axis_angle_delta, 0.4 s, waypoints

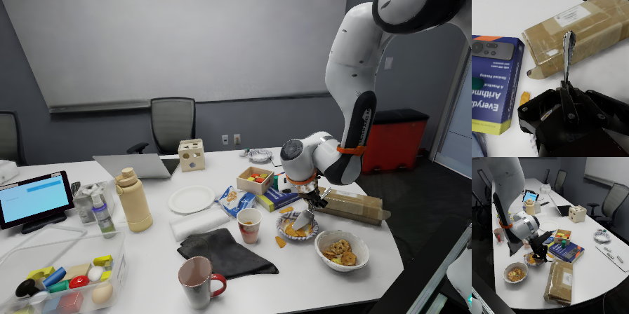R 465 -31 70, 9 -50 -86, -100 -2 -9, 7. Camera 18 590 630, 77 -48 -42, -56 -83 -7

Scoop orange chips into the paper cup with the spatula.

position: -0.3 0.1 -0.1; rotation: 0.65 0.61 -0.46 1.1; gripper: 0.0
